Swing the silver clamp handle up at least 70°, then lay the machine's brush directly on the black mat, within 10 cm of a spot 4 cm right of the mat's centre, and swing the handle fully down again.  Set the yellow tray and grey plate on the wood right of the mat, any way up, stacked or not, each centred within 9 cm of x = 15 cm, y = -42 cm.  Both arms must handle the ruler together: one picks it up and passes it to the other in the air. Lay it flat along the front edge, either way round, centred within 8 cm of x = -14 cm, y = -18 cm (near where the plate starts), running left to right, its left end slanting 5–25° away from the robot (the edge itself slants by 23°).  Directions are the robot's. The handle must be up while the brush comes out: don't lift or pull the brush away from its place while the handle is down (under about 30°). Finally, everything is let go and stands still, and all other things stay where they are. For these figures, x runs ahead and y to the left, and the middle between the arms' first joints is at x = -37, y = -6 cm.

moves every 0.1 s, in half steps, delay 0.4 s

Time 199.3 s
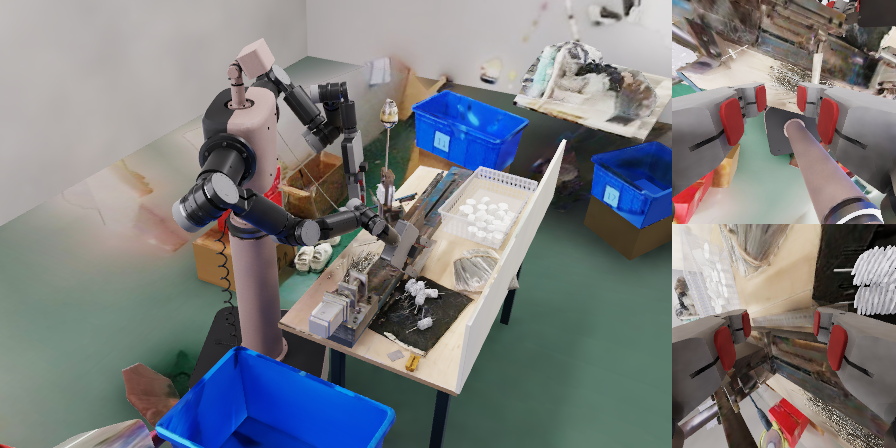C535 R574824667542573554454569444101e478735582 L521785693513598484476488404055e498732743

hold
hold
hold
L500500500500500500507
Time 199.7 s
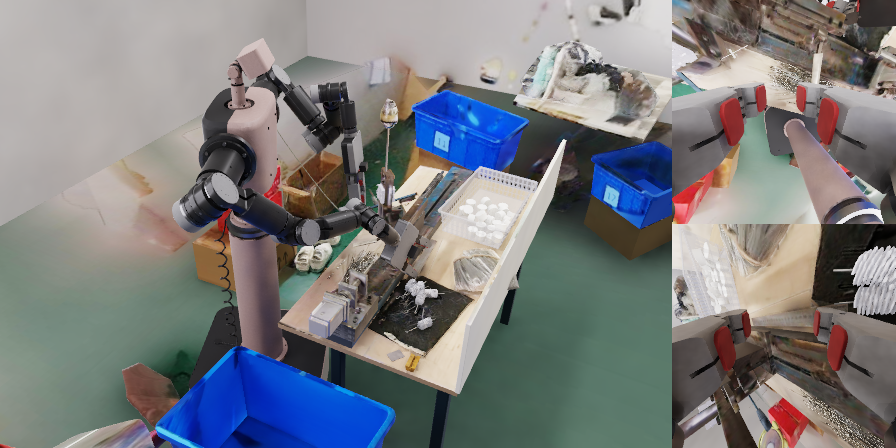C535 R574824667542573554454569444101e478735582 L521785693513598484476488404054e498732743

hold
hold
hold
hold
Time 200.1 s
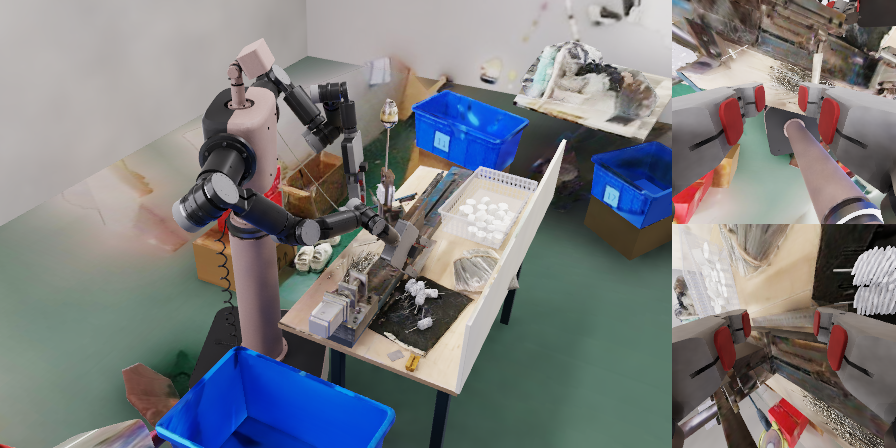C535 R574824667542573554454569444101e478735582 L521785693513598484476488404050e498732743

L500500500500500500505
hold
L500500500500500500505
hold
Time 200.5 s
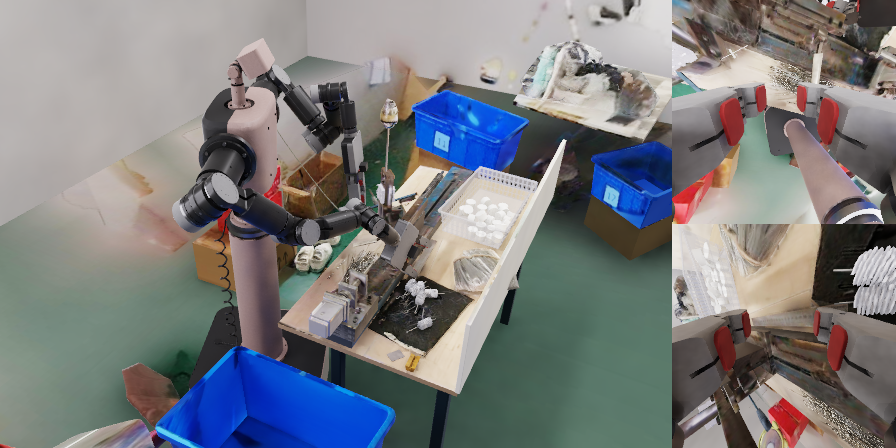C535 R574824667542573554454569444101e478735582 L521785693513598484476488404055e498732743

hold
hold
hold
L500500500500500500506
